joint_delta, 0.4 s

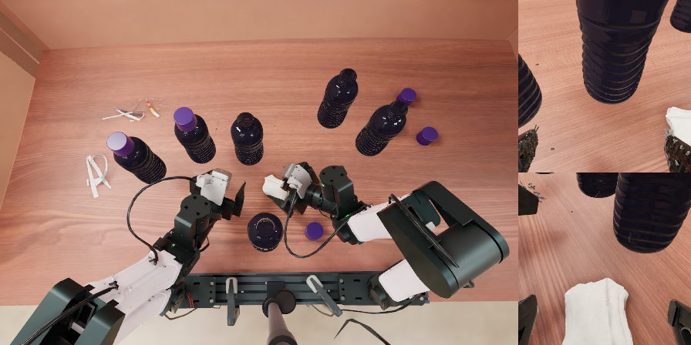R joints 30 102 17 53 -26 -16, 268 -18 48, 45 76 -47, 86 -51 0, 91. L joints -29 71 3 40 -5 -3, 268 121 81, 82 -35 -46, -39 -92 1, 91. Camera 58 28 787, 31 1 -95, -2 -100 -2

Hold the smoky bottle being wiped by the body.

R504498485506504504501 L498577530616511514501
